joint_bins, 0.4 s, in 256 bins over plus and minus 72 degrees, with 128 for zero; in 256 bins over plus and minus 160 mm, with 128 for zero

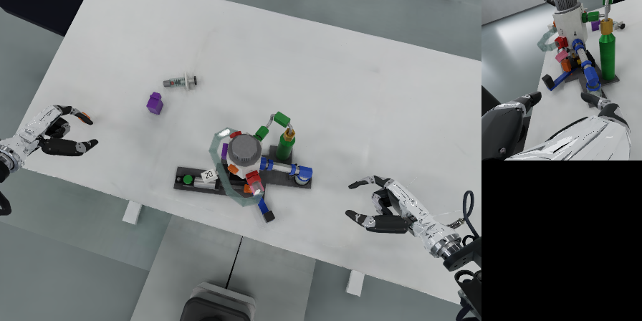R joints 68 -44 -27 69 -18 12 29, 408 -171 130, -18 92 -34, 96 9 -28, 49, tips -1 94 197, -1 171 206, -11 117 143, -31 122 144, -48 129 144. L joints 16 51 -88 -118 66 4 44, 351 357 143, 47 -60 -65, 74 67 -9, 38, tips 26 98 198, 28 165 207, 31 119 145, 50 121 142, 66 128 140. Camera 241 -21 760, 25 12 -96, 36 -93 -2

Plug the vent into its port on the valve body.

128 128 128 128 128 128 128 146 128 128 128 128 128 128 128 128 128 128 128 128 128 128 128 62 151 206 161 114 131 128 93 128 128 128 128 128 128 128 128 128 128 128 128 128 128 128
